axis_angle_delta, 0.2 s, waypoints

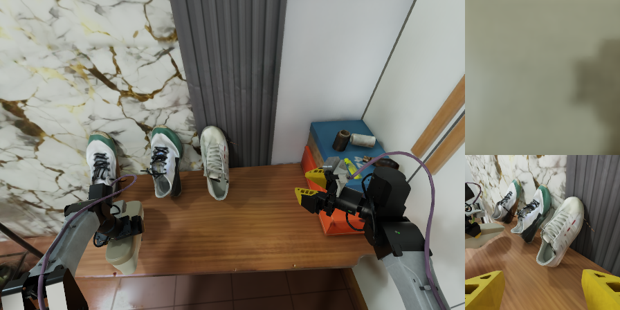R 303 -205 374, 65 74 -17, 75 -66 0, 58. L 338 349 108, 22 -4 -98, 22 -97 9, 85. Camera -56 4 872, 69 -5 -72, -8 -100 -2

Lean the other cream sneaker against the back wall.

right position: -0.1 3.3 -1.4; rotation: 0.16 -0.10 0.98 6.6; gripper: 5.8
left position: -0.8 -2.5 4.1; rotation: -0.70 -0.69 0.20 11.8; gripper: 4.4
